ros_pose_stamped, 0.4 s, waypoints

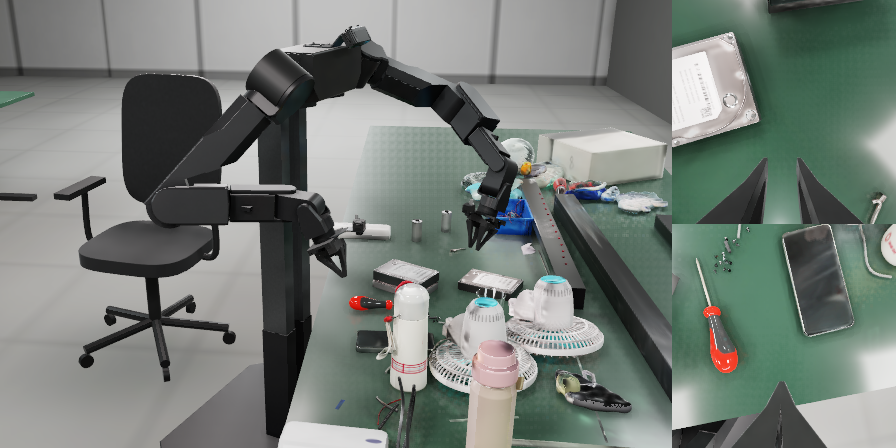R 284 -220 137, 45 8 -89, 17 -99 0, 0. L 468 237 77, -19 -37 -91, -93 36 4, 22. Base. Camera 977 -1623 828, -42 84 -34, 89 45 0
right_pose: {position: {x: 0.2843, y: -0.2205, z: 0.1372}, orientation: {x: -0.968, y: -0.083, z: -0.235, w: 0.022}}
right_gripper: {position: 0.0000}
left_pose: {position: {x: 0.4677, y: 0.2374, z: 0.0768}, orientation: {x: 0.556, y: -0.804, z: 0.103, w: 0.187}}
left_gripper: {position: 0.0222}
base: {forward: 0.0000, left: 0.0000, turn_left: 0.000}

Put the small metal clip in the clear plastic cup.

right_pose: {position: {x: 0.2843, y: -0.2205, z: 0.1371}, orientation: {x: -0.968, y: -0.083, z: -0.234, w: 0.021}}
left_pose: {position: {x: 0.4439, y: 0.2935, z: 0.0713}, orientation: {x: 0.501, y: -0.835, z: 0.093, w: 0.207}}
left_gripper: {position: 0.0230}
